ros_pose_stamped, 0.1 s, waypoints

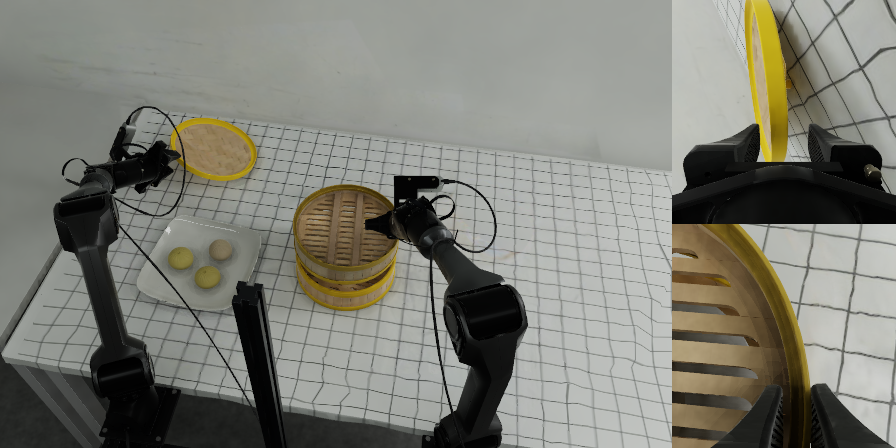R 398 -135 164, 57 13 -81, 21 -98 -1, 11. L 564 430 82, 81 -32 -49, -33 45 -83, 41. Camera -411 -153 1137, 63 11 -77, 18 -98 0
right_pose: {position: {x: 0.3985, y: -0.1345, z: 0.1637}, orientation: {x: -0.946, y: -0.097, z: -0.305, w: 0.038}}
right_gripper: {position: 0.0105}
left_pose: {position: {x: 0.5640, y: 0.4302, z: 0.0823}, orientation: {x: -0.374, y: 0.777, z: -0.371, w: 0.344}}
left_gripper: {position: 0.0409}

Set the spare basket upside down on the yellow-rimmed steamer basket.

right_pose: {position: {x: 0.3987, y: -0.1346, z: 0.1409}, orientation: {x: -0.947, y: -0.096, z: -0.305, w: 0.035}}
right_gripper: {position: 0.0006}
left_pose: {position: {x: 0.5887, y: 0.4189, z: 0.0673}, orientation: {x: -0.376, y: 0.779, z: -0.369, w: 0.342}}
left_gripper: {position: 0.0405}
